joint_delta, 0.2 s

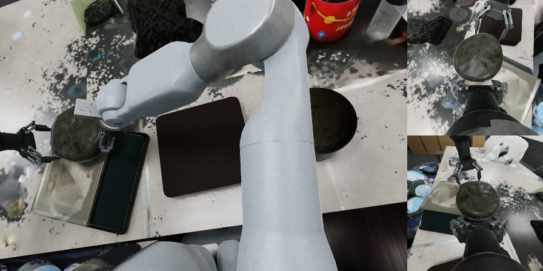R joints -151 -82 93 93 93 -24 4, 447 220 179, 19 62 -76, 98 -21 7, 102. L joints 108 19 -45 -92 -41 10 54, 447 397 178, 14 -31 -94, -97 -22 -7, 102. Camera 105 -226 867, 34 18 -92, -16 -96 -24

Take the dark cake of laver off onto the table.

R506523499492477524457500 L558556451501445492480500
